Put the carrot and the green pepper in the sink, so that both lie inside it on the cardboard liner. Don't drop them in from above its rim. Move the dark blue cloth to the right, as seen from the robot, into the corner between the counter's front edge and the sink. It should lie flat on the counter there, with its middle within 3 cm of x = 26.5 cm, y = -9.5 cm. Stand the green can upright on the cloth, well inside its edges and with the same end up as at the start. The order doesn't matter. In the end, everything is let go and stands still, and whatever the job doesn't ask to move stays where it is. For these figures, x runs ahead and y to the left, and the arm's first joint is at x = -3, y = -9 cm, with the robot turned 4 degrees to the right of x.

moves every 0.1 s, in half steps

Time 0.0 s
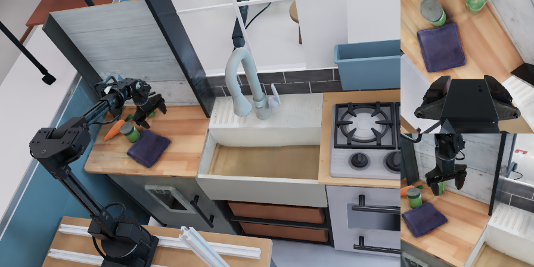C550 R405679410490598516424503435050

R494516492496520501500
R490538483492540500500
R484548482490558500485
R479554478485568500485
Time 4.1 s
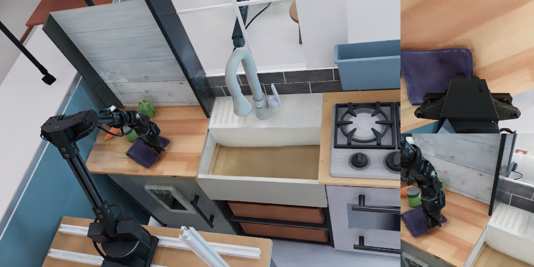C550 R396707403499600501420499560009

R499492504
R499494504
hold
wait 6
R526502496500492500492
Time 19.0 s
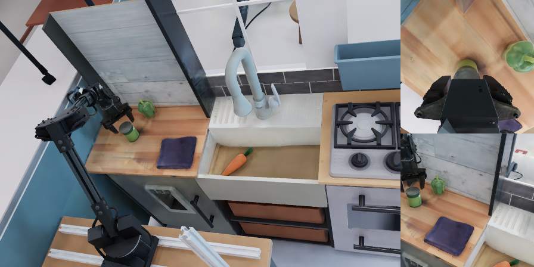C550 R370697425499600500418499443048

R504546499
R505536497
R505528497
R503516497500502500460
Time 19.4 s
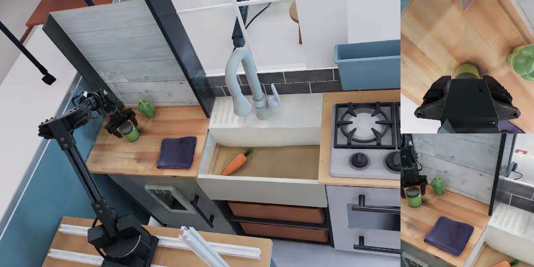C550 R370702425499600500418499443045

R504510499500502500460
R504506499500500500460
R504506499500500500460
R504506499500500498460
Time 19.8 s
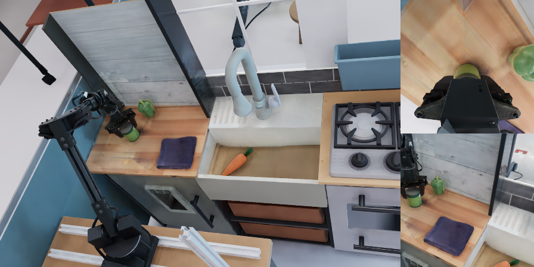C550 R370703425499600500418499443041

R504484501502500499490
R501462504
R499456504
R499458504504502499490
R501470504
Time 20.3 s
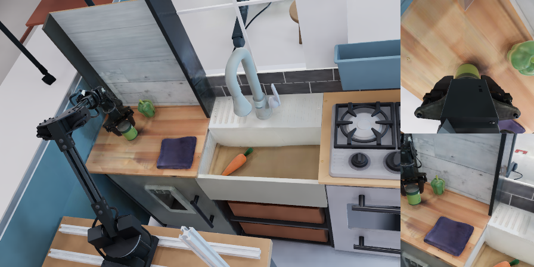C550 R370699424499600499418499443041

R501484502
R500492500
R500492500
R500492502
R500492502
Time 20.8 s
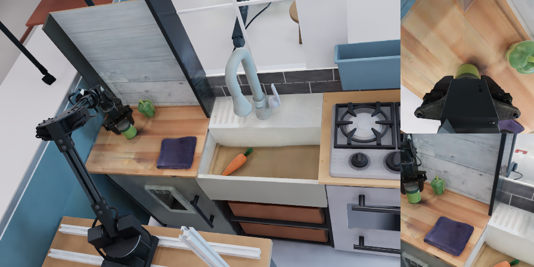C550 R370698424499600500418499443041

R500494500
hold
hold
hold
R521500489
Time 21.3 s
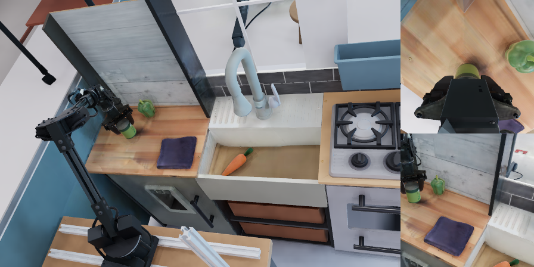C550 R371697424499600500417499444041

R541500475500504502490
R577498455500522502490
R604500439502538500490
R627500431502552500490
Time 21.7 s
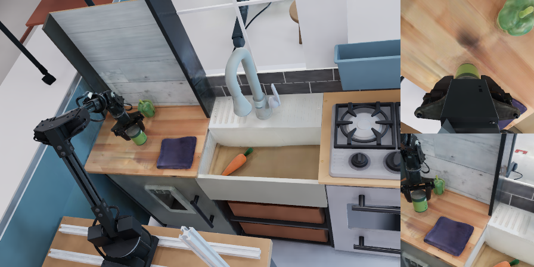C550 R383697414499600499411499455041

R632498426501562502490
R619498435502552500490
R603500443502540500490
R572510460500522500490
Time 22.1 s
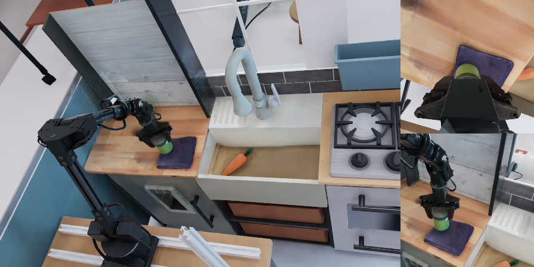C550 R404698403499600499402499482041

R552520472500510500490
R528528486
R512532493
R505520497500502502514
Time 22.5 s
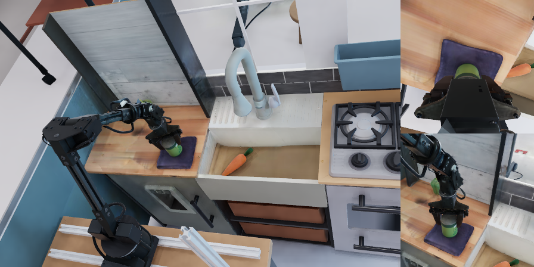C550 R409700401500600501401500485041

R503514495498500501509
R503508497500500502508
R503506497
R502506499
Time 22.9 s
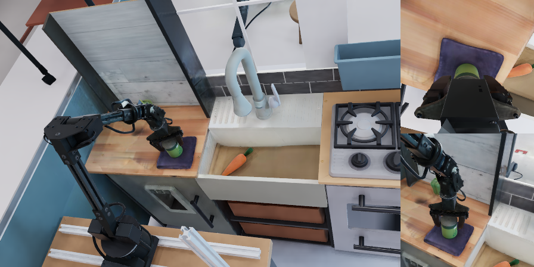C550 R409701401500600500401500485048

R500506498
R500504498
hold
hold
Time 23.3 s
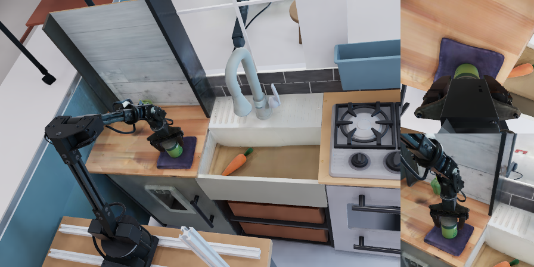C550 R409701401499600500401499485048

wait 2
R501482502502500499500
R502464507503498497500
R502448509
R502438509
R488452522506500500500
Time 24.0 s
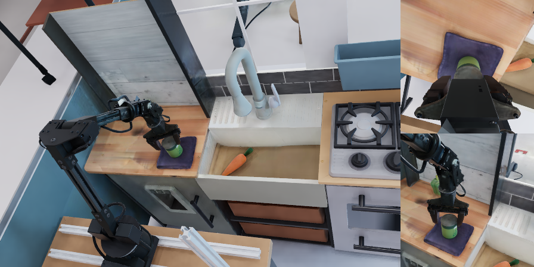C550 R409695400498600498401498485048

R478466540511504499500
R459478566517510498475
R446482592523512500475
R434482609529512499485
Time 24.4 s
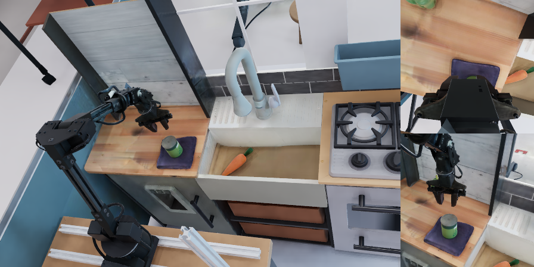C550 R404690413500599512400501496026

R426486614533514498500
R424488613532512498500
R420490612527510499500
R433496595517504498500
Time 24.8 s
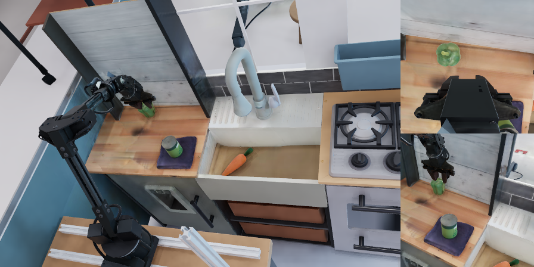C550 R393687432502595530401499510025

R441502578507498498500
R458508553
R471514532
R484510513
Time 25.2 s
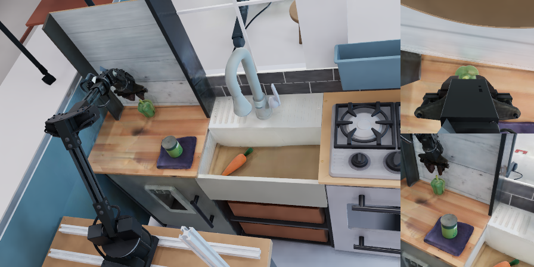C550 R385689444501594534400498509025

R492500506
R498496501
R497494503
R497496503
R498494501
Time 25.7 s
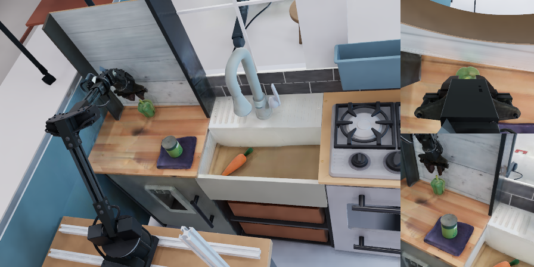C550 R384689444502594534400499509025

R498496501
hold
hold
hold
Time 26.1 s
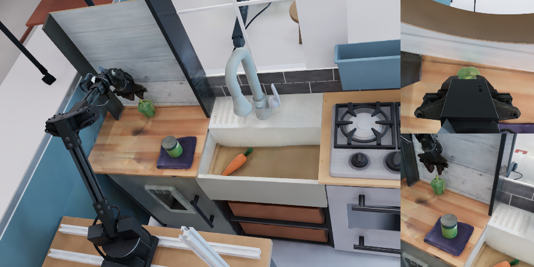C550 R384689444502594534400499509025

hold
R499518498
R500538494498500500500
R500540494
R501532496
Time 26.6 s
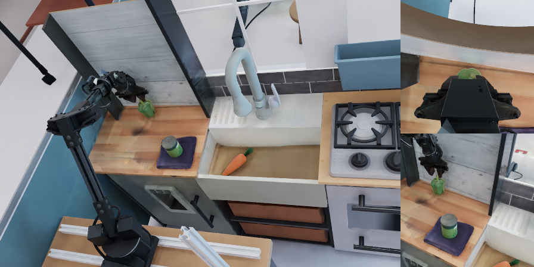C550 R384693445503594534400499509025

R501520496498500500494
R501510496500500500494
R500506498500500500488
R500504498500500500489
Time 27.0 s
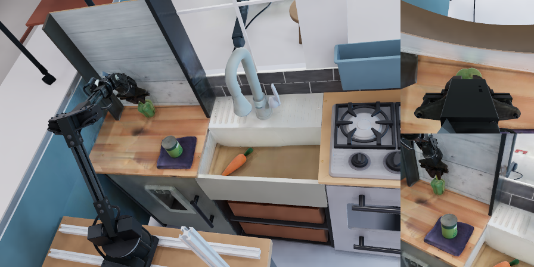C550 R384694445503594534400500509013

R500504498500500500491
R500504498500500500493
R500502498500500500495
R500504498500500500495
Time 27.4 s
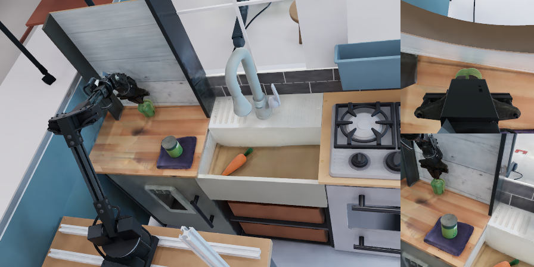C550 R384694445503594534400500509004

hold
hold
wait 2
R498478501501500502504
R495456505
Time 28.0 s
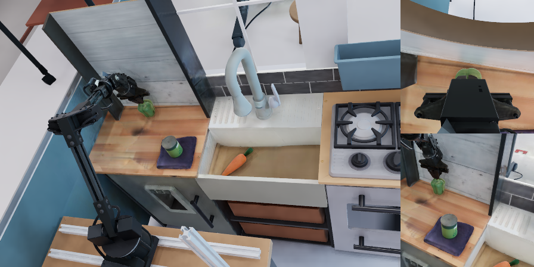C550 R384694445503594534400500509003

R495450505
R497454505504500501500
R496466507
R498476508
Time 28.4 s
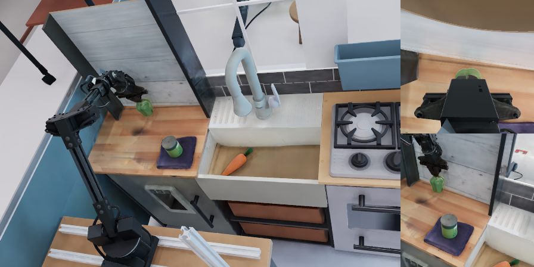C550 R384691444504594533400501509003

R497484505
R497484505
R496482507
R497488505
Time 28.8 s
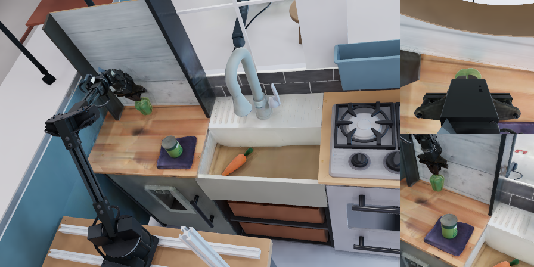C550 R384689444504594533400501509003

R501494502
hold
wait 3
R519502488
R541506475500502500500
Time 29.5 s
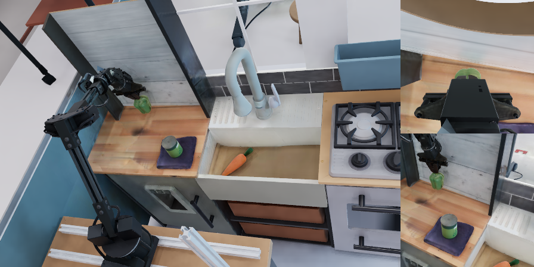C550 R384688444503594534400501507003

R569502453
R592506436
R614500430500508500500
R624498426500510500500
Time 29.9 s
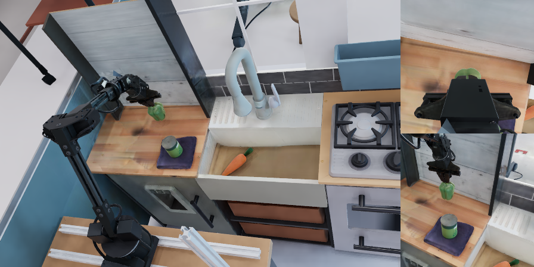C550 R396688434502594534400501504003

R623500421500508500500
R623500419502508500500
R623502413502510500500
R620502408500512500500
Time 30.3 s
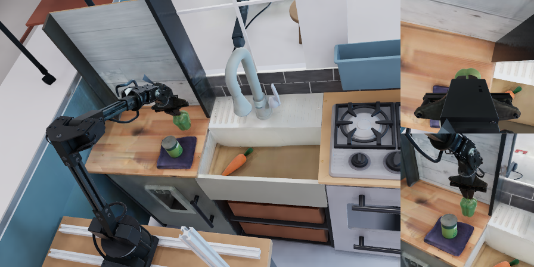C550 R420688418501594534400500503003

R615506403500512502500
R610510400500512502500
R604536398498512501500
R598560403498512501500
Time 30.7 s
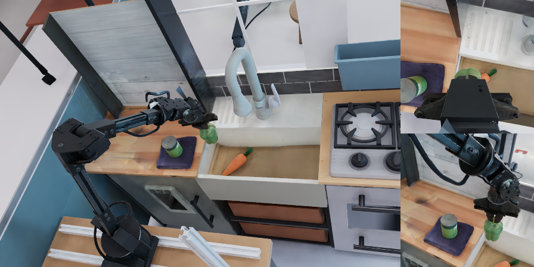C550 R440690402502593536400501503003

R581590417497512503500
R565612428495512505500
R548610442495510505500
R537598451495508505500
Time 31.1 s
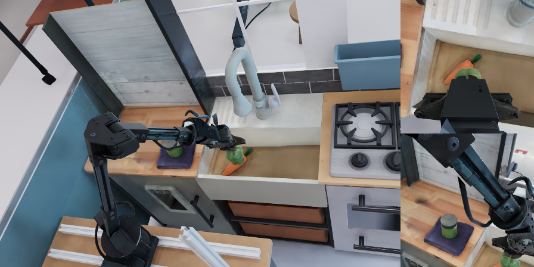C550 R451708392503593536400501505003

R527574466495506503500
R517558471495506503500
R512542484
R506536491
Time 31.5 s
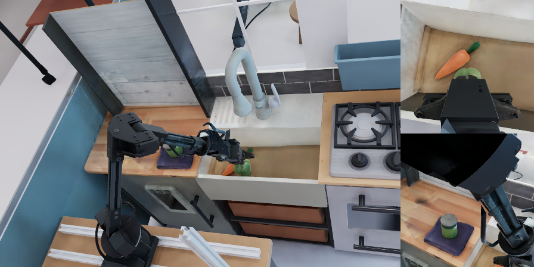C550 R454717388501594535400499507003

R504524493498504500523
R502512492498504500523
R501506494498504500515
R501506494
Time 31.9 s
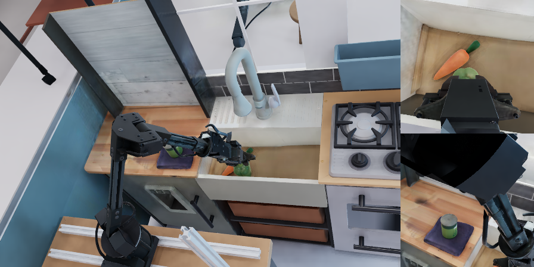C550 R454719388502594535400499507024

R504506493
R504506493
R500506494
R499504496
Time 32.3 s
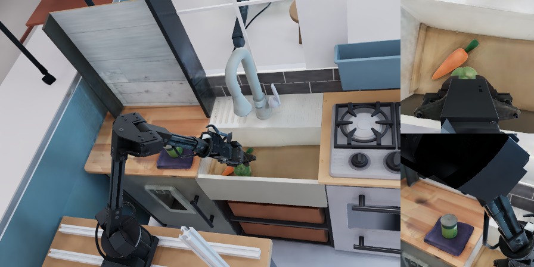C550 R454719388502594534400500508024

hold
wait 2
R497482497
R493462496500498500500
R483436504500494500500
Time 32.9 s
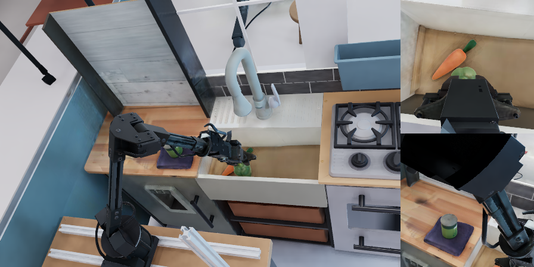C550 R454716387503594534401500511024

R471416509500494498500
R468422511500494498500
R471432509502494499500
R475460508500494498500
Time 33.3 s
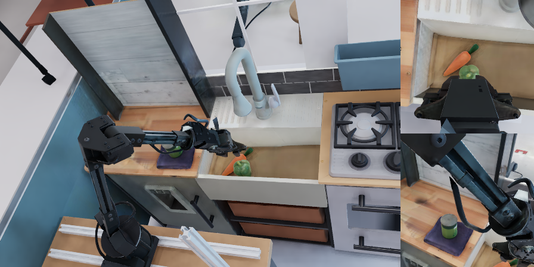C550 R451703387504594535401500512024

R481480503
R485494500
R490496500
R494498500
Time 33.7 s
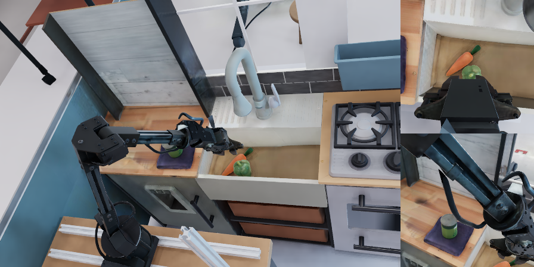C550 R450702388504594534401501511024

R492498500
R494498500
R494498500
R494498500
R494498500
hold
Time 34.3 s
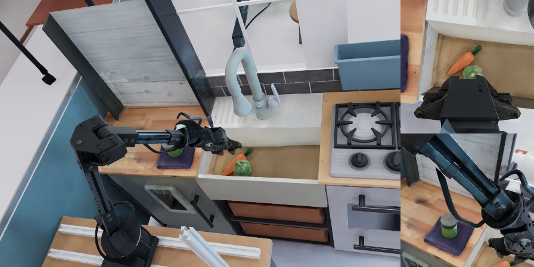C550 R449701388504594534400501510024

hold
hold
hold
hold
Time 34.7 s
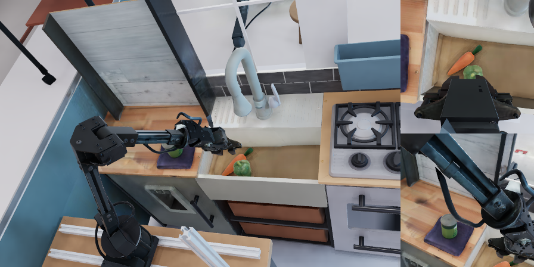C550 R449701388504594534400501510024

hold
hold
hold
hold
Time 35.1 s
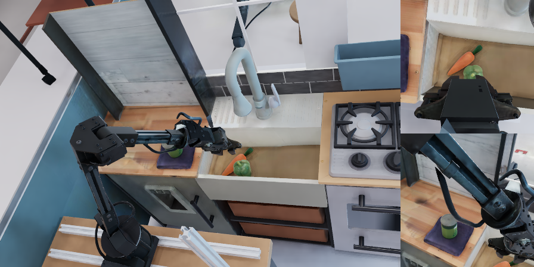C550 R449701388504594534400501510024

hold
hold
hold
hold
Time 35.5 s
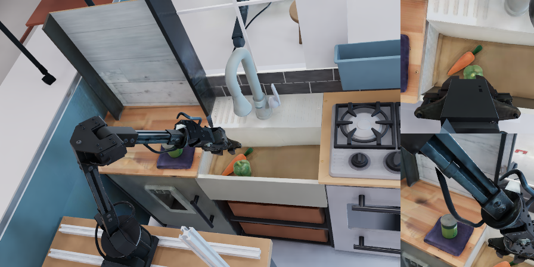C550 R449701388504594534400501510024

done
